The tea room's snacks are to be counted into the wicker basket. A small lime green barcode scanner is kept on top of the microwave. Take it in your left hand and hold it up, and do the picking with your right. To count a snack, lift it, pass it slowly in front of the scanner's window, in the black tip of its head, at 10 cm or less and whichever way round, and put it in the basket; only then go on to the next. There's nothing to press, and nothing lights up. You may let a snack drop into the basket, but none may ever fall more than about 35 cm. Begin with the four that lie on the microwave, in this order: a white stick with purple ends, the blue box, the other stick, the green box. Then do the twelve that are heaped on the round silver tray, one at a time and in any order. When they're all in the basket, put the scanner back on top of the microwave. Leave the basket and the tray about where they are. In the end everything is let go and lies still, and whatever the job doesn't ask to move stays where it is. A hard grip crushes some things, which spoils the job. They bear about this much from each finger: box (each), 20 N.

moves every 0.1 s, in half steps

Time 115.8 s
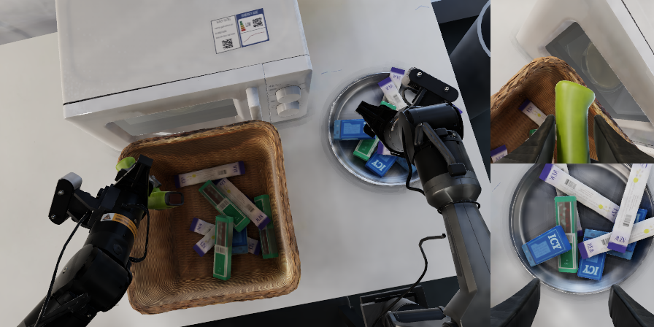C577 R552684302505597522582509443059 L443660279491573567551445566031

R570530536484518493500
R551522523488512493500
R543520518488510495500
R539518516490510495500
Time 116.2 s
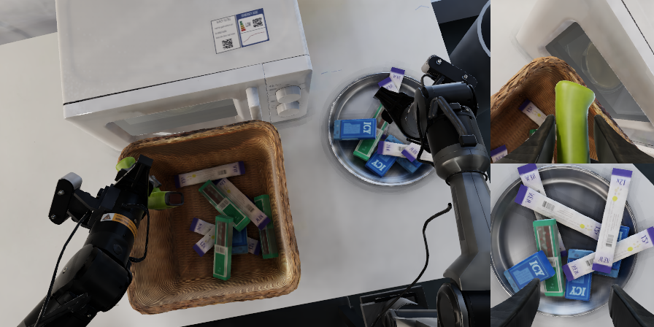C577 R561687307509598518578504437059 L443660279491573567551445566031

R537518516490510495500
R533516512490508497500
R528514510492508498500
R524512505492508498500
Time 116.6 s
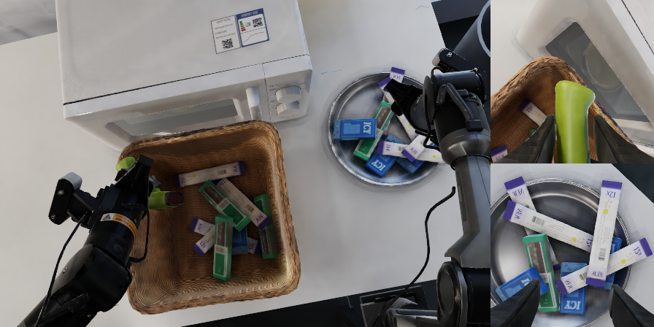C577 R565689310512598516575502434059 L443660279491573567551445566031

R522512505492506498500
R520510505492506498500
R520510505492506500500
R518510503492506500500
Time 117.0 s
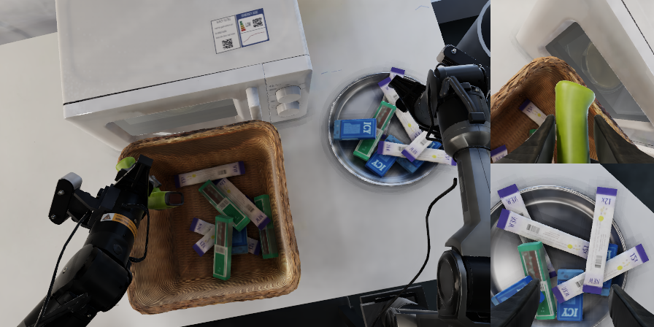C577 R567690312513598514574500433059 L443660279491573567551445566031

R514510499494506500500
R508508496494504500500
R506506496494504500500
R506506496494504500500
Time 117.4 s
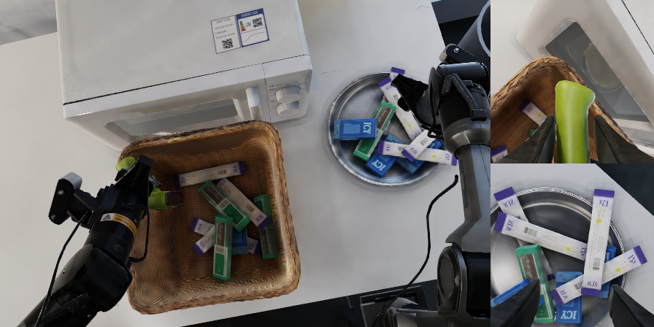C577 R568690312513598513574499432059 L443660279491573567551445566031

R506506496494504500500
R506506496
R504504496
R502502498
